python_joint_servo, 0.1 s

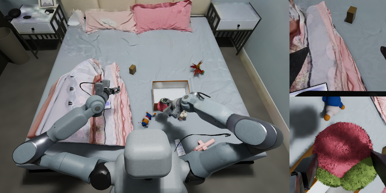R joints -74 -59 39 125 31 13 -17, 437 -132 171, 43 37 -82, 47 68 56, 73. L joints 112 20 -101 -124 -140 30 -56, 543 215 288, 81 -12 -57, -13 -99 2, 101. Camera -92 5 1153, 53 -1 -85, -4 -100 -2
right.servo_j([-1.287, -1.024, 0.684, 2.190, 0.549, 0.219, -0.301])
right.gripper.move(0.073)
left.servo_j([1.960, 0.352, -1.769, -2.167, -2.452, 0.523, -0.973])
left.gripper.move(0.101)

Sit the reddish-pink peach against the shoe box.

right.servo_j([-1.317, -1.012, 0.677, 2.224, 0.359, 0.223, -0.236])
right.gripper.move(0.032)
